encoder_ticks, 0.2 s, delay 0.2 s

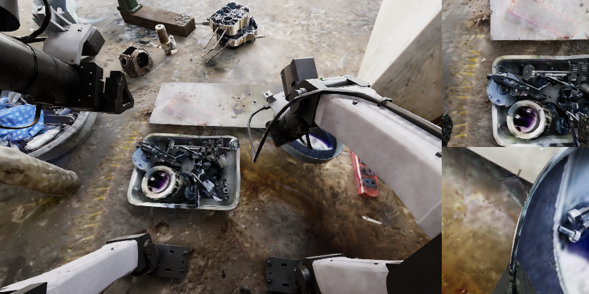R joints 12 93 68 -48 2 -16, 346 -133 102, 29 2 -96, 45 -89 12, 3. L joints 12 77 99 -84 5 11, 274 247 305, 46 1 -89, 0 -100 -1, 94. Camera 58 -7 557, 46 9 -88, 10 -99 -5
2185,3103,2827,1497,2074,1861,3,2188,2925,3172,1087,2109,2176,94

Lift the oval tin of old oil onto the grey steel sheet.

2168,3286,3033,1459,2099,1926,0,2188,2925,3172,1087,2109,2176,94
